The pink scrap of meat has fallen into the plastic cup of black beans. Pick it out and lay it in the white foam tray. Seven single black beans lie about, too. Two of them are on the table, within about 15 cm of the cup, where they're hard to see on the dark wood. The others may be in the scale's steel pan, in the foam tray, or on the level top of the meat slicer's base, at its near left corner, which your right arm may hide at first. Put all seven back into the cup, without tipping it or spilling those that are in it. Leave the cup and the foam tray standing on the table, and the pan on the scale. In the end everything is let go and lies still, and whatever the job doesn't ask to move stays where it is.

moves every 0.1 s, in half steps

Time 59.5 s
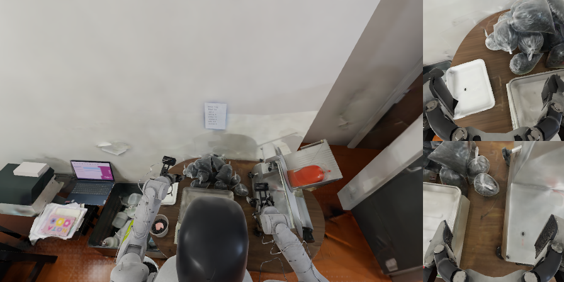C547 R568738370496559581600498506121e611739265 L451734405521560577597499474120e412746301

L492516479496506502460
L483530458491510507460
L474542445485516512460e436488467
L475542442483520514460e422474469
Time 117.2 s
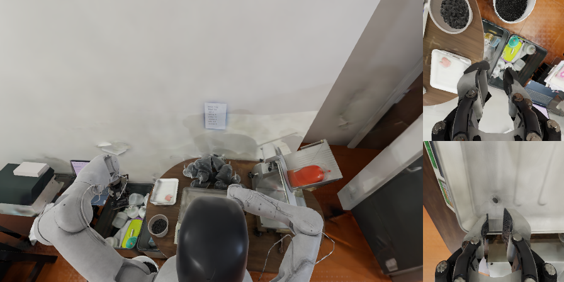C547 R525771354488599501508500600019e597688315 L389733355509597475408498462018e395640299

R482536500
R490534497
R496524498
R498516498
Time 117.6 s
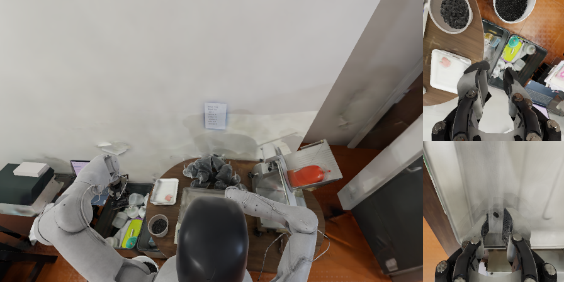C547 R523776354488599501508500600019e594691317 L389733355509597475408498462018e395640299

R500508500500500500481
R500504500500500500481e498492500
R500502500500500500491e498492500
R502502500500500500494
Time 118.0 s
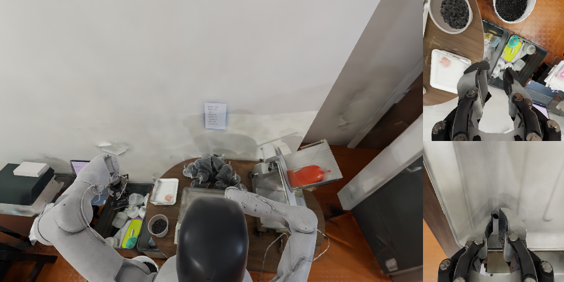C547 R522776354488599501508500600007e594690317 L389733355509597475408498462018e395640299

R502502500500500500494
R500502498500500500494
R500478498
R498454500
R498462504
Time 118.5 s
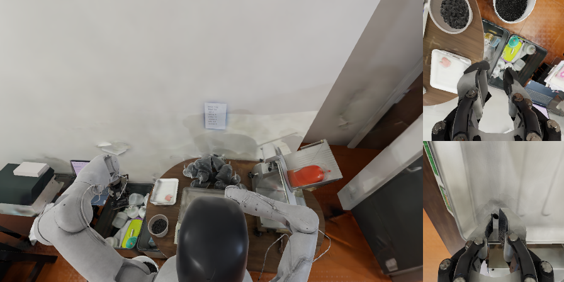C547 R522772354488599500508501600007e594688317 L389733355509597475408498462018e395640299

R498484504
hold
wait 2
R488498503502502502494e492500505
R453496511505502506494e474504515
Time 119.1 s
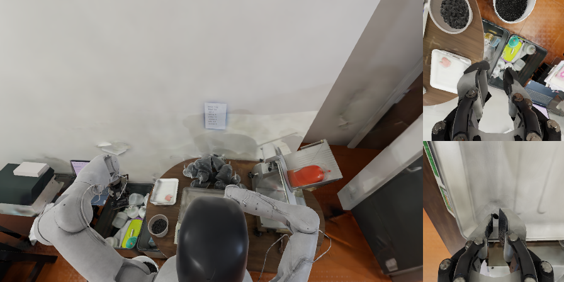C547 R520771355487599502509499600007e592688317 L389733355509597475408498462018e395640299

R400492519507502511494e445510530
R349488521508504519494e418520539
R312482513509506525494e398526540
R289476500510508531494e385530535
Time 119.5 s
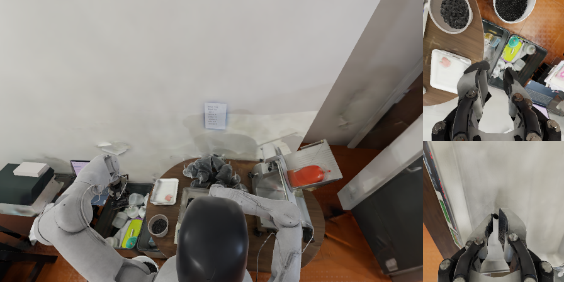C547 R490768358474596509515494599007e577691324 L389733355509597475408498462018e395640299

R274466481506508534494e376532526
R281460466502508534494e375534514
R296456455500508534494e384532503
R327458451497508530494e401528495
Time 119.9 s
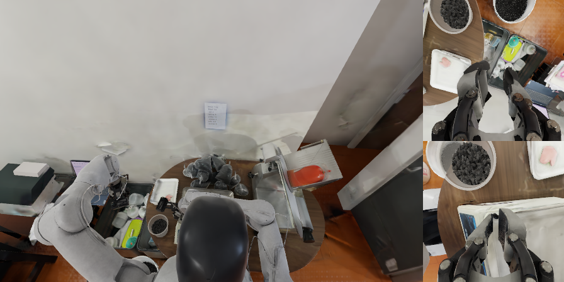C547 R448760352453587514523497597007e554697327 L389733355509597475408498462018e395640299

R370464454497506523494e422520491
R422476471498504514494e453512493
R466490488499502506494e479506496
R492498499
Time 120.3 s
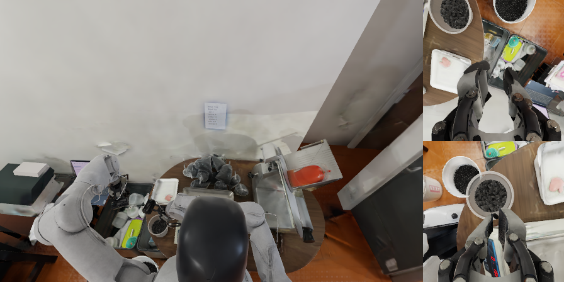C547 R435756347446583514525500597007e545700325 L389733355509597475408498462018e395640299

hold
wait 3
R480522498
R461546496
R469542493
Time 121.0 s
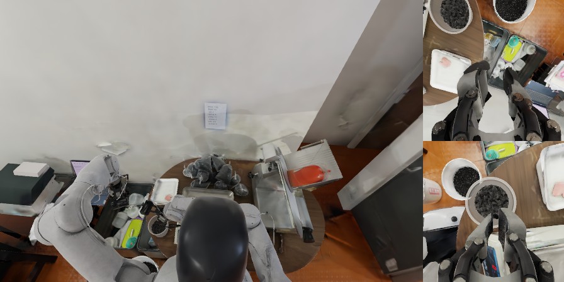C547 R431760347446583514526500597007e541702324 L389733355509597475408498462018e395640299

R475546495
R474556499
R475562493
R479564494
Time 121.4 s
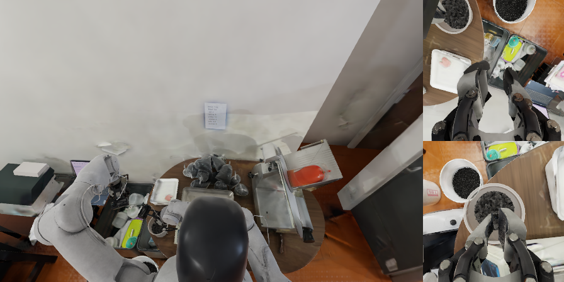C547 R426770347446583514526500597007e535706322 L389733355509597475408498462018e395640299

R484570498
R492554497
R496548496
R494550499e488536485
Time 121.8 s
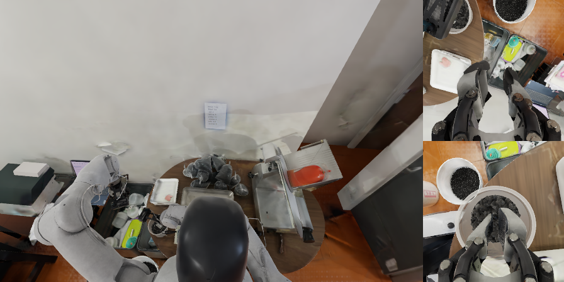C547 R423782347446583515525500597007e531712319 L389733355509597475408498462018e395640299

R498536498500500500514e493528489
R499514494498500500513
R498500498500500500510
hold
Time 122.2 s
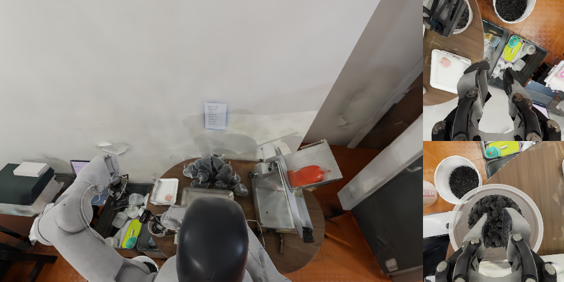C547 R423785347446583514526500597018e530715318 L389733355509597475408498462018e395640299

hold
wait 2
R500474500
R500446500
R498420502
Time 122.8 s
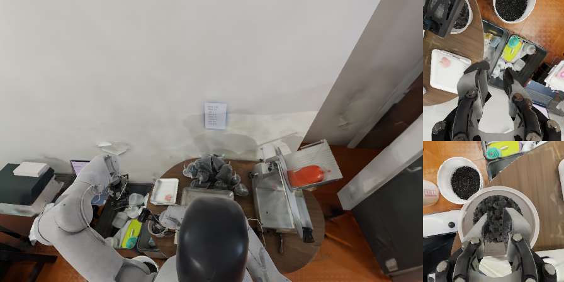C547 R423779346447584514526500597018e531712319 L389733355509597475408498462018e395640299

R500410504
R500404504
R500402504
R501408506
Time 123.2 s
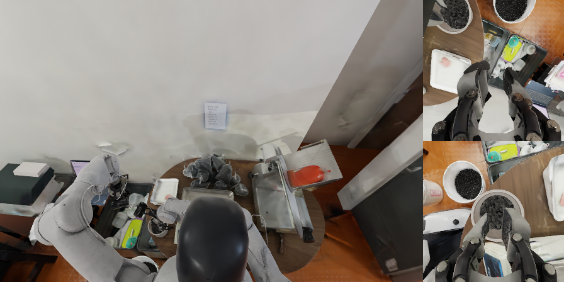C547 R423761346447584514526500597018e533704322 L389733355509597475408498462018e395640299

R498412504
R500448504
R500480502
hold
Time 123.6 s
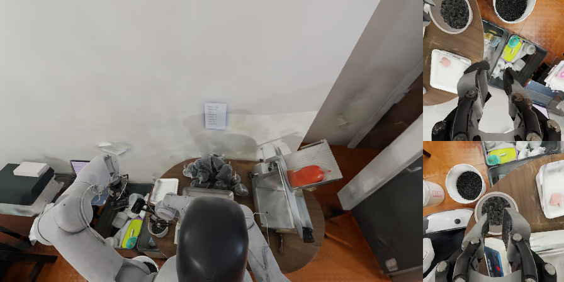C547 R423752346446583514525500597018e533700322 L389733355509597475408498462018e395640299

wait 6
Re502500500
R502502498498500502500e504496502
R504502496e506492503
R508504497496502500500e509488505
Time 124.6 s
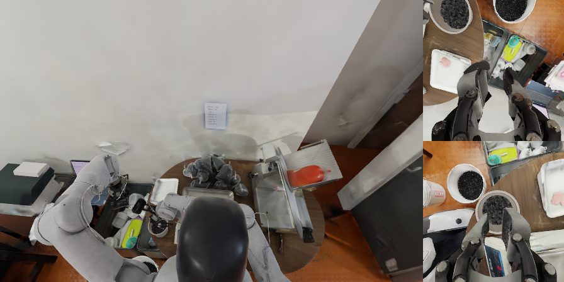C547 R424753345446583513526502597018e534698323 L389733355509597475408498462018e395640299

R509506495494502501500e511482505
R514508496494504503500e515478506
R518512496494506503500e519474508
R524514497492508501500e521470506
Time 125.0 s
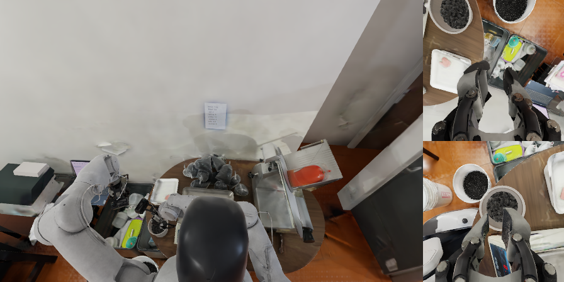C547 R426755344445583510529508595018e538694324 L389733355509597475408498462018e395640299

R532516502490512499500e523466505
R539518510490516499500e525462505
R548522515490518499500e529458505
R557524522490522497500e530456503
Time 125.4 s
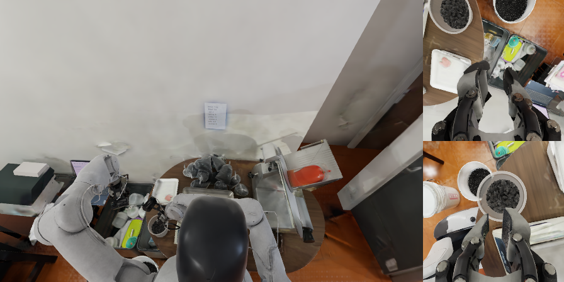C547 R434759345446584508541517590018e543686325 L389733355509597475408498462018e395640299

R566524531489528495500e532452500
R575522538489532495500e534450498
R586522547491536495500e536448496
R599522555493542495500e537446492
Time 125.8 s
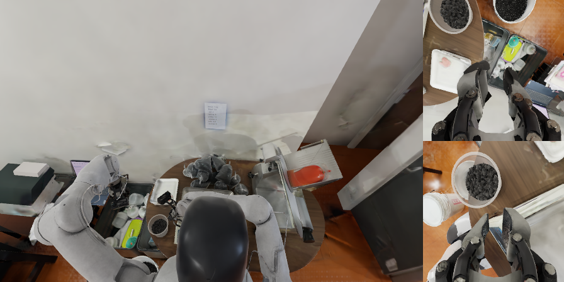C547 R449763352451586514562524575018e549677324 L389733355509597475408498462018e395640299

R609520560493546493500e537446490
R622516565495550492500e537446486
R632510568497554492500e538444482
R644508566499556490500e538446480
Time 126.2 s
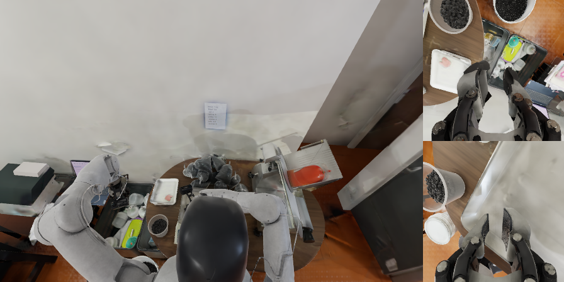C547 R474766364462589526586523545018e557666321 L389733355509597475408498462018e395640299

R654502563499558490500e538448476
R661498556499560490500e537450474
R669492549501562488500e537450472
R671488537503562488500e535454468
